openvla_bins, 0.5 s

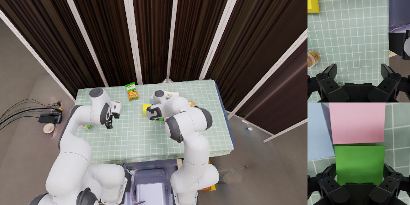R 39 108 1339, 0 52 85, -9 85 -52, 85. L -274 123 1025, 2 53 85, -3 85 -53, 85. Camera 1246, -1 -52 -85

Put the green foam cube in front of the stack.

128 128 128 128 129 129 135 128 128 128 128 128 128 255
